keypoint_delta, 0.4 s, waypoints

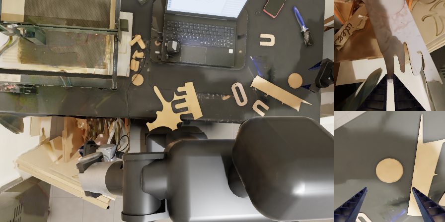R 758 909 166, 0 100 0, -44 0 -90, 91. L -379 1174 -210, -66 75 -2, -7 -8 -99, 14. Camera 992, 9 100 1, 100 -9 0

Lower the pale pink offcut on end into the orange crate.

R500500500502500504498500496 L499500500498497465502503532
